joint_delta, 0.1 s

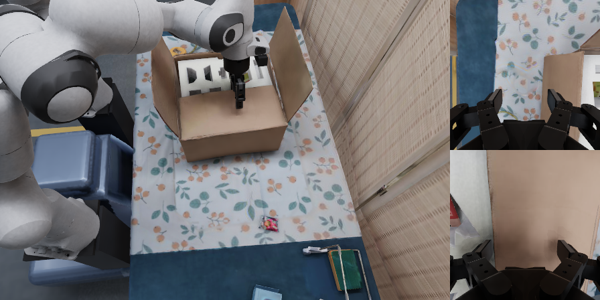R joints 31 25 6 -100 -17 114 -4, 524 75 184, 1 -28 -96, 7 -96 28, 85. L joints 30 0 -19 -120 9 129 -42, 566 384 301, 13 15 -98, 7 -99 -14, 59. Camera 440 -503 971, 4 45 -89, 100 -8 0

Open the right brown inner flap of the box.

R493486496472500528493500 L500500500500500500500501
